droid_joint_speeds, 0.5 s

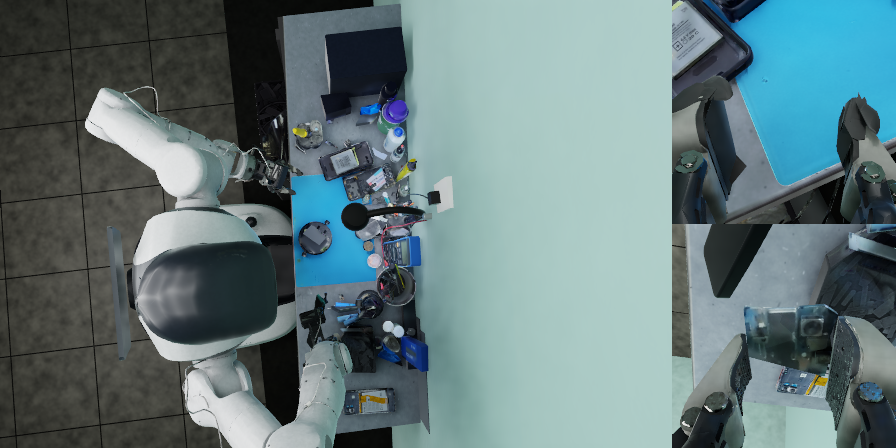R joints 63 -72 -82 -136 -13 -14 19, 244 -235 149, -1 0 -100, 98 19 -1, 44. L joints 151 -52 -90 -120 83 7 17, 203 270 69, 85 -31 -42, -44 -87 -23, 55. Camera 276 14 1510, 3 8 -100, 99 -12 2

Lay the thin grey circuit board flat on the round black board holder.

[-0.05, -0.16, 0.52, 0.11, 0.64, 0.02, 0.29, 0.68, 0.10, 0.01, -0.26, 0.37, -0.21, -0.17, 0.59, 0.50]
